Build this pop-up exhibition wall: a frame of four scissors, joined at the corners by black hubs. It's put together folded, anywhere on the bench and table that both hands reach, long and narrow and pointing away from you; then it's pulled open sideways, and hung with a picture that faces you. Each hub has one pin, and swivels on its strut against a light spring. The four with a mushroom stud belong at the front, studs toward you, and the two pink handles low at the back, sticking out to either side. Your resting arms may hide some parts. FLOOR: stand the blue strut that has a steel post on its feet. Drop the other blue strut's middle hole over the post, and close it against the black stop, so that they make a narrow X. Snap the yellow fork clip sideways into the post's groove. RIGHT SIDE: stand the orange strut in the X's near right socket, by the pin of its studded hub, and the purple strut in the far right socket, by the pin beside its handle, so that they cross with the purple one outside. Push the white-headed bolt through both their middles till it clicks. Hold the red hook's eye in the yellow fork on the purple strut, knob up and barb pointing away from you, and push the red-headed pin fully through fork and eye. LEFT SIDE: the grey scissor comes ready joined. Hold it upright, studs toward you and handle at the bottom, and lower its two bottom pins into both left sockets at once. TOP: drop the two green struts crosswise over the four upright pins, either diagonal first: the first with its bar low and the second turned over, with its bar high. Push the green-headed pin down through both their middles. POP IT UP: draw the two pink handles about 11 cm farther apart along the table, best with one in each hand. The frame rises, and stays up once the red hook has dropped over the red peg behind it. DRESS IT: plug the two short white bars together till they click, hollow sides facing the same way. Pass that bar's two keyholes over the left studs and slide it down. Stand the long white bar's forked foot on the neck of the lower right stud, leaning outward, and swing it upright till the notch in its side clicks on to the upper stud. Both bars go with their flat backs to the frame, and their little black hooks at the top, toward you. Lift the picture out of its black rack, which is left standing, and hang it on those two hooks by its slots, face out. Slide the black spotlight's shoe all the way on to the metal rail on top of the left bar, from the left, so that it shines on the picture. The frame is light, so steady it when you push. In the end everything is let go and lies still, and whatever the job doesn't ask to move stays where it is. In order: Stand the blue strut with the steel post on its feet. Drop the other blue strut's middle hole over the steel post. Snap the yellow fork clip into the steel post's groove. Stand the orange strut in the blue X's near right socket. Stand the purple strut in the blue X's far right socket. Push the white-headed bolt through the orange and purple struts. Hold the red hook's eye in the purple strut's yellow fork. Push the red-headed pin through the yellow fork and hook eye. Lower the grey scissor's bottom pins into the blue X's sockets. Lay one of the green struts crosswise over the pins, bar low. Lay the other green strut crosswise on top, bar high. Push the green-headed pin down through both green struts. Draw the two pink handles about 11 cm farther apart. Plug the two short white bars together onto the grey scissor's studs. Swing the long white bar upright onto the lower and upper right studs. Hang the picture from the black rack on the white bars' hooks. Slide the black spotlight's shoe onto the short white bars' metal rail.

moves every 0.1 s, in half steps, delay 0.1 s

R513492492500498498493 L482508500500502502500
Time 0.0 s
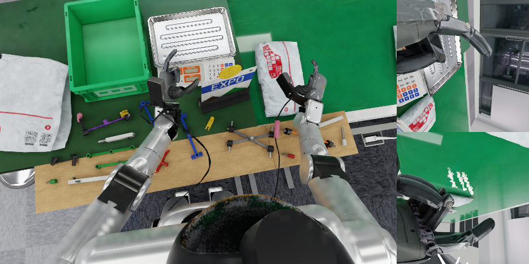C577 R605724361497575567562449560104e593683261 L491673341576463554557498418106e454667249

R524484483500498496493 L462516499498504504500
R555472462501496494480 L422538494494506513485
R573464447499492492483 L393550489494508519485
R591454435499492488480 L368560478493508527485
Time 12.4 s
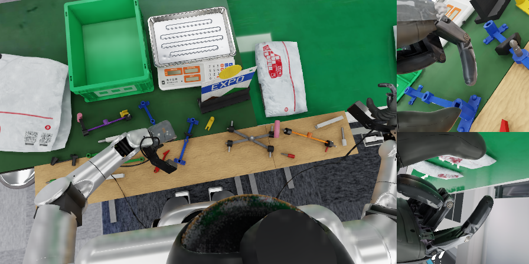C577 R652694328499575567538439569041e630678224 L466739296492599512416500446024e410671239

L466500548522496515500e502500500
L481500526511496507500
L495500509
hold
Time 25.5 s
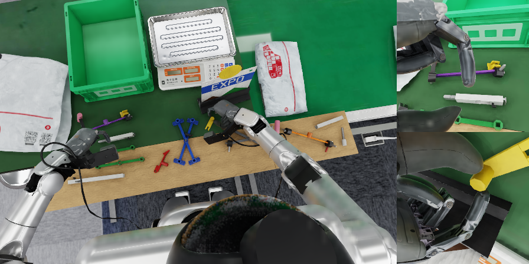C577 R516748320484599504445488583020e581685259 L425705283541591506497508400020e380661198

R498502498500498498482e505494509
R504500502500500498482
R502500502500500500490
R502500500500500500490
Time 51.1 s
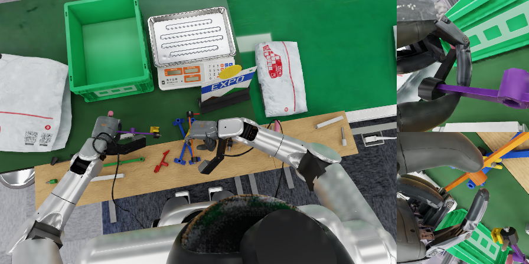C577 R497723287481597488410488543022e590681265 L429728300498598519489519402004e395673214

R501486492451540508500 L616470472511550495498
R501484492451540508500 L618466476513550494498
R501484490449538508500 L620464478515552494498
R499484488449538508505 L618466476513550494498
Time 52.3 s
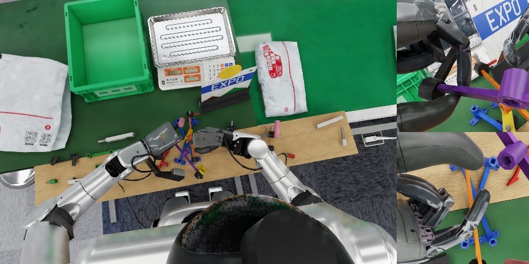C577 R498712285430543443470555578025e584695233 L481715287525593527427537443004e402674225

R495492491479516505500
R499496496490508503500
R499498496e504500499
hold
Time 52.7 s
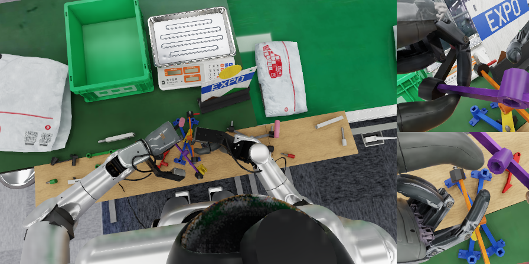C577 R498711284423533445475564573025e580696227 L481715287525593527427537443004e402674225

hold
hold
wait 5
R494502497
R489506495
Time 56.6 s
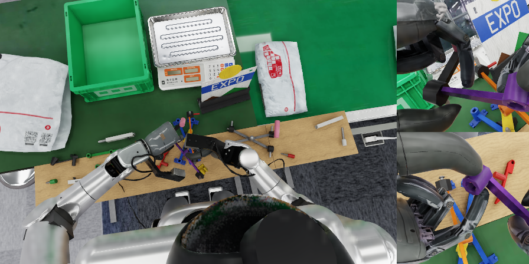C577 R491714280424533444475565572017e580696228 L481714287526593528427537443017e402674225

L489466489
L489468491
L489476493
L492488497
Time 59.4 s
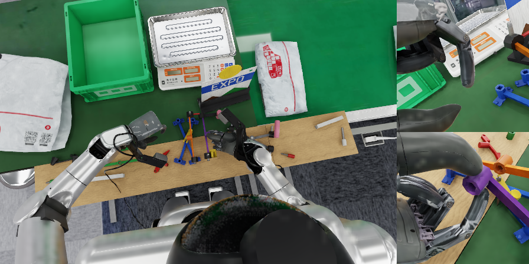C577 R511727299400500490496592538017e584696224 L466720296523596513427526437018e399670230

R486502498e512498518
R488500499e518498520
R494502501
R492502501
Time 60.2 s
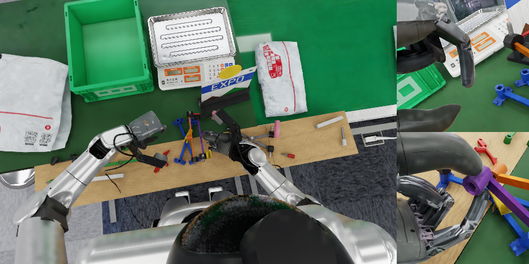C577 R506727298401500490496592538017e586696228 L466720296523596513427526437018e399670230

R490500499
R486500498
R486498498
R488500499e506498519
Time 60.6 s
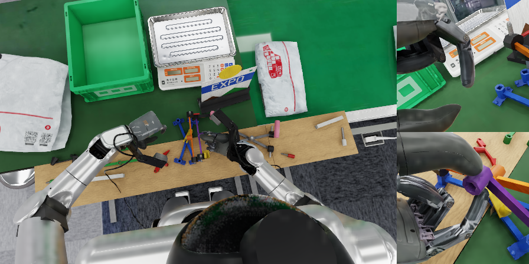C577 R504727298401500489496592538017e586696230 L466720296523596513427526437018e399670230

R488500499e509496521
R496506501
R498508502
R498512500
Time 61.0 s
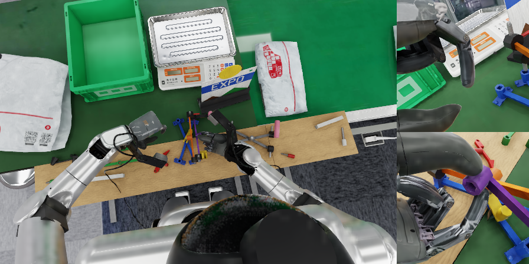C577 R503728298401500490496592538017e586695232 L466720296523596513427526437018e399670230

R496512500
R498510500e506498515
R498510500e508496517
R502514502
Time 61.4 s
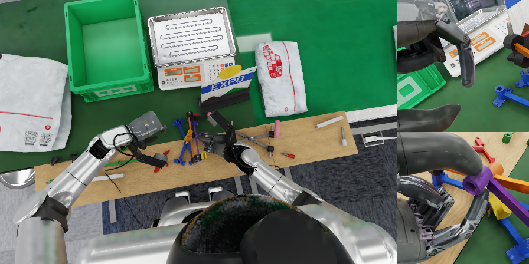C577 R502730298401500490496592538017e586695233 L466720296523596513427526437018e399670230

R502514502
R500512500
R498512500
R498508500
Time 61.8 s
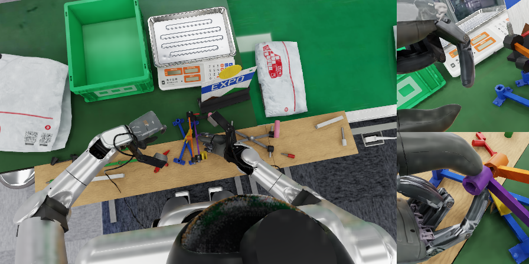C577 R502733298401500490496592538017e586695234 L466720296523596513427526437018e399670230

R498506500
R496506500
R498504500
Re505498509
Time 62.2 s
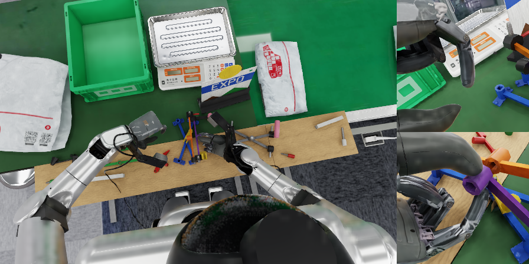C577 R502734298401500490496592539017e586695235 L466720296523596513427526437018e399670230

Re505498509
hold
hold
R498500500500502500490
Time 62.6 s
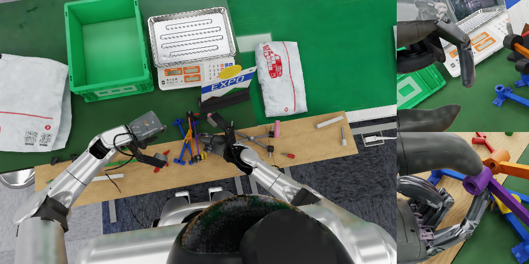C577 R502734298401500489496592539017e586695235 L466720296523596513427526437018e399670230

R496500500500504500490
R492500497500510500490
R490500497500512500490
R491500495500510502490
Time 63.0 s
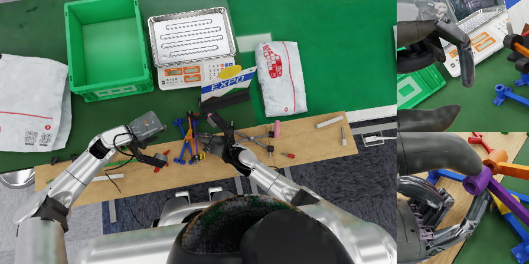C577 R501734298400500495498592539017e585695234 L466720296523596513427526437018e399670230

R492500497500508502490
R496500498
hold
hold
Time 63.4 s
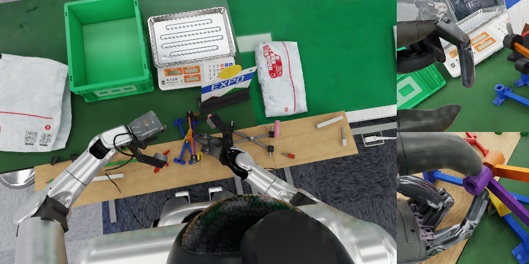C577 R500734298400500499499592539017e583695232 L466720296523596513427526437018e399670230

hold
R498500500500500500522
R498500500500500500522
R498500500500500500516
R500500500500500500505
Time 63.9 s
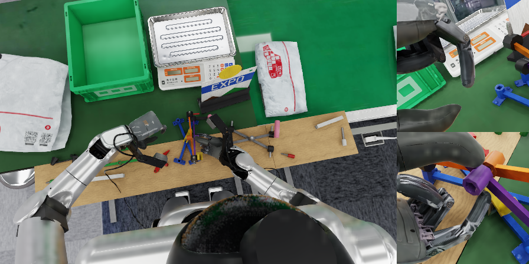C577 R500734298400500499499592539030e583695232 L466720296523596513427526437018e399670230

hold
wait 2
R506498501
R514500500
R535494494504498497500
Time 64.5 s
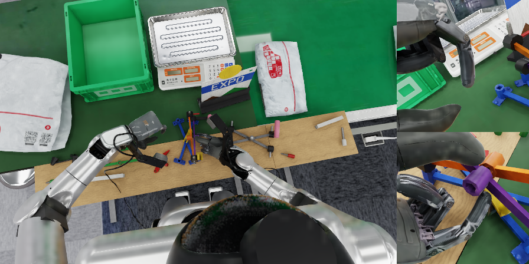C577 R501734298400499499499592539032e585695232 L466720296523596513427526437018e399670230

R554486490509496491500
R573468483523494479500
R584450474532490470500
R597444468539488462500
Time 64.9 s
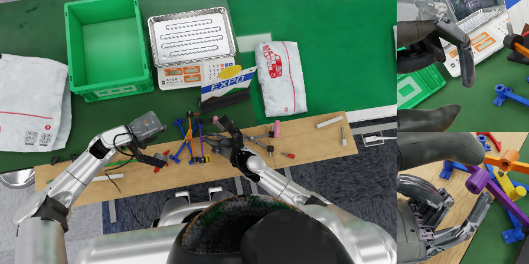C577 R514726295401513495508584553032e599693229 L466720296523596513427526437018e399670230

R607444469545490459500
R618452474546494457500
R625460481544498457500
R630474488539502459500e590442455
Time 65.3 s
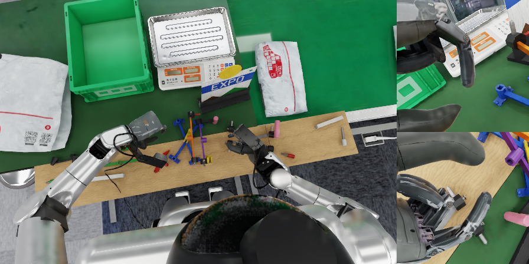C577 R533715291408539499525560576032e618686225 L466720296523596513427526437018e399670230

R632482494537504460500e575442445
R635498497533510462500
R635506501530514465500
R634518506524516469496
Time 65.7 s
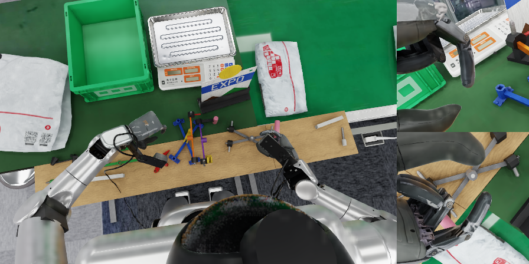C577 R564711292424562522544523587032e633674216 L466720296523596513427526437018e399670230

R634526508520520470500e519468448
R631532512514524471500e501486442
R628540506507528477500
R626542509502530480500
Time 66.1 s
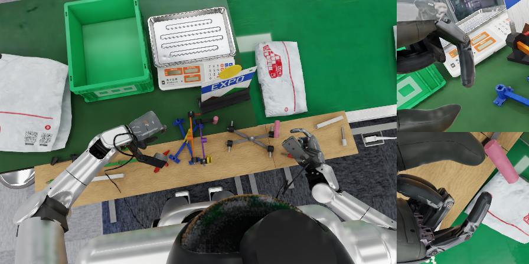C577 R591716295443571541560503580032e637669209 L466720296523596513427526437018e399670230

R626544511500532482500e482512468
R626544511494536481500e472522466
R624550505488540484500
R623548503482542486500
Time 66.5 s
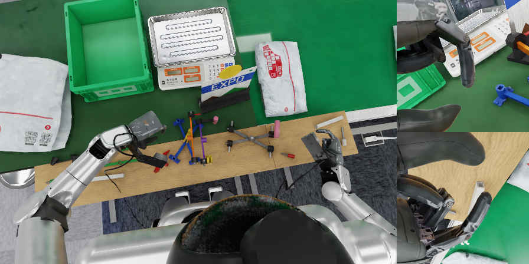C577 R617726297464579549578497562032e634671204 L466720296523596513427526437018e399670230

R623546503478544485500e478524497
R617540498471542486500e476526499
R612542490467546490500
R594534489465540492500
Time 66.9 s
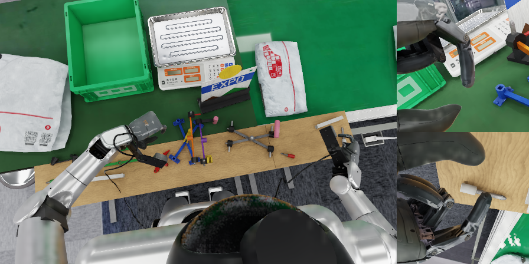C577 R639735296485590541592498538032e630675204 L466720296523596513427526437018e399670230

R578526491465536494500
R555512499474524497500e371596498
R534524482479528505500e374584511
R507518489493516507500
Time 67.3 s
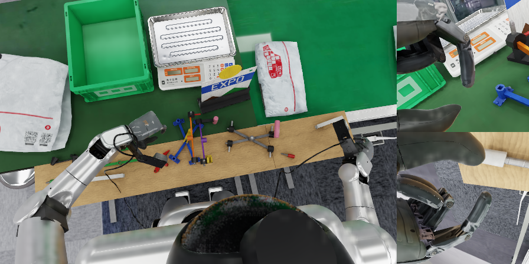C577 R654740293496598519599500517032e618685207 L466720296523596513427526437018e399670230

hold
hold
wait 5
R500506500
R500510502500500498500
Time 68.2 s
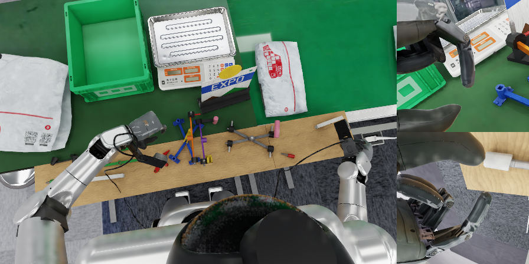C577 R654741294495598520599502515032e612688208 L466720296523596513427526437018e399670230

R498508502
R496510503e466516512
R498512504500498498500e460520515
R493514505
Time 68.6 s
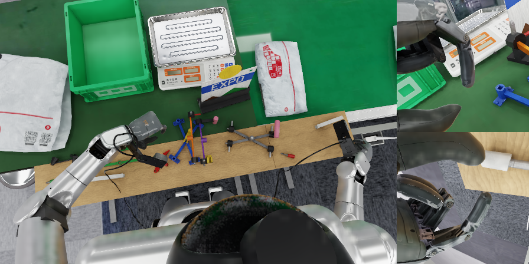C577 R654743294497598520599500516032e609690210 L466720296523596513427526437018e399670230

R495514505
R500512504500498498500
R498512504e474512517
R498512504498498498492e468514518
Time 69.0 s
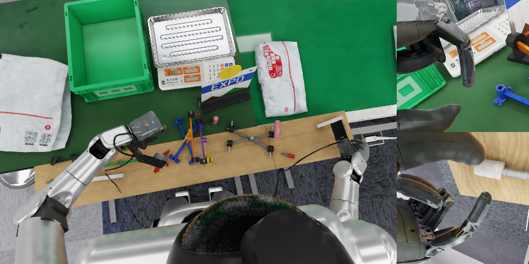C577 R654745295498598519599499516032e606691212 L466720296523596513427526437018e399670230

R493514505502502502492
R497512506
R500510502
R500510502
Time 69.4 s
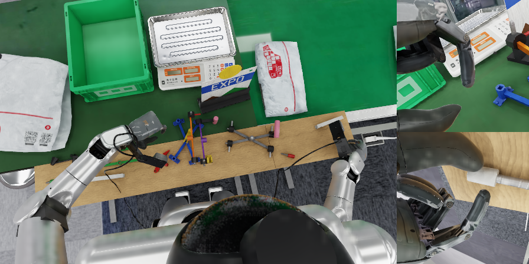C577 R654748295498598520599499516023e602693214 L466720296523596513427526437018e399670230

R500508502e480506514
R498506504e478508515
R496504503
R498504502
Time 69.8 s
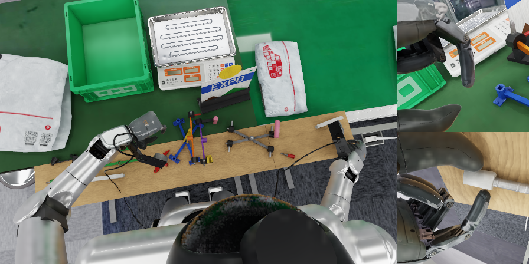C577 R654749296498598520599499516023e600694216 L466720296523596513427526437018e399670230

hold
R500502500
R500502500e487504510
R500504500e484504512
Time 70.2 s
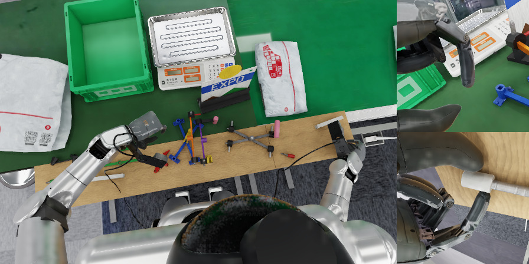C577 R654750295498598520599498516023e599694217 L466720296523596513427526437018e399670230

R500500500500500500500
hold
hold
hold
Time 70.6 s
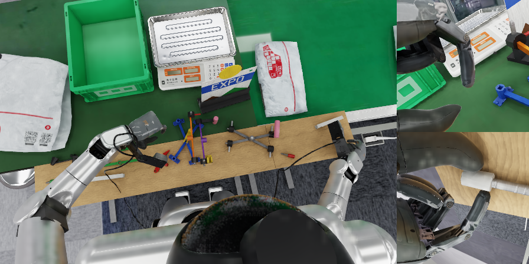C577 R654750295499598520599498517023e598695218 L466720296523596513427526437018e399670230

hold
R500498500
R500498500500500500478
R500498500502502500478
R500500500500502500489
R500500500500500500489
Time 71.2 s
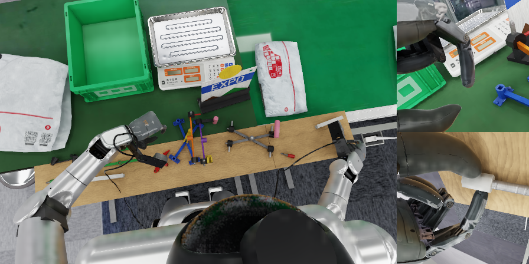C577 R654749295499598520599498516014e597695218 L466720296523596513427526437018e399670230

R500500502500500500489
R500494502
R502488500
R500472500
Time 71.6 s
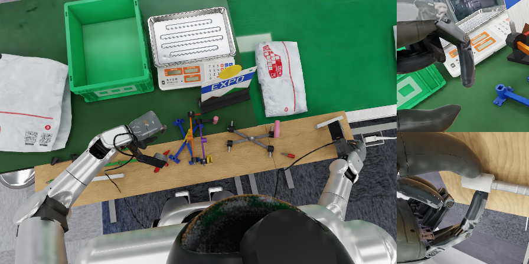C577 R654749296499598519599498516014e597695217 L466720296523596513427526437018e399670230

R500460498
R500462500e480504500
R500472498e477504505
R498486502
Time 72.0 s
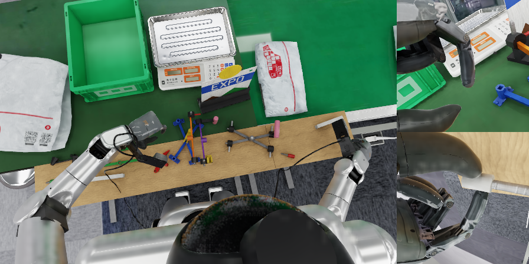C577 R654742295499598519599498516014e596695216 L466720296523596513427526437018e399670230

R500494502
hold
hold
L503508490496492498500
L508516481495484495500
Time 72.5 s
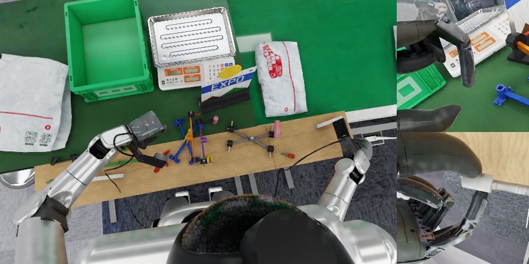C577 R654741295499598519599498516014e595695216 L466720296523596513428526436018e399671229

L517538460491470493506
L525552445487458490506
L531562429484454486505
L533564428484452486500
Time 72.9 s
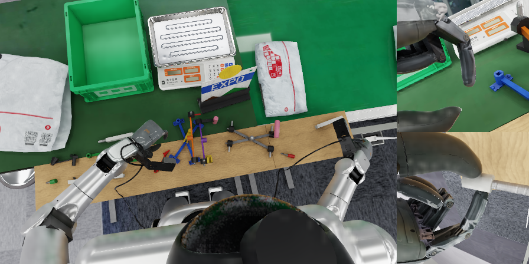C577 R654741295499598520599498516014e594695217 L469728288525596515451526417022e403677218

L532560433483456488500
L532550439485462488500
L521534458491472491500
L514524469493484493500
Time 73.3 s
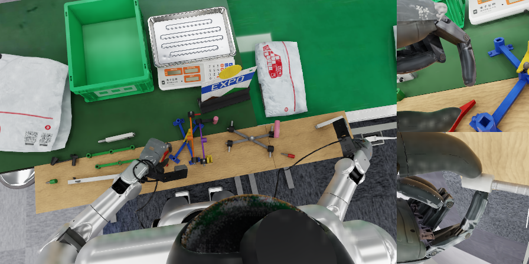C577 R654741295499598520599498516014e594695217 L474738277528595514478521405023e410683206

L506512487496492498500
L501504494
hold
hold
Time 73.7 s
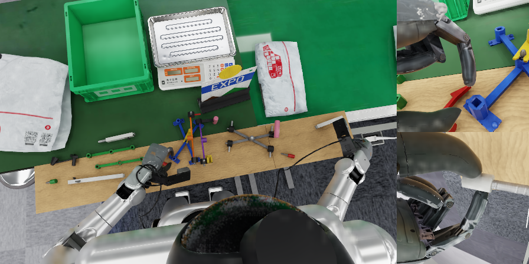C577 R654741295499598520599498516014e594695217 L475739276529595513481519404023e412684204

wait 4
L502508500
L502512502
L507520505
L511526509
L513526508
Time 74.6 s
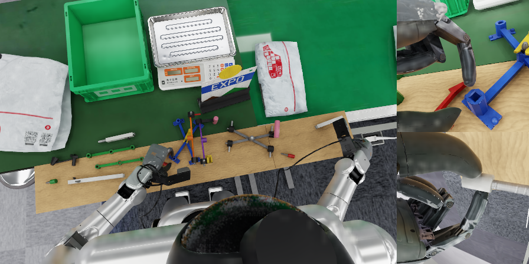C577 R654741295499598520599498516014e594695217 L475743276529595513482519403023e414684204

L513524508
L510518503
L507506505
L505500505502500500475
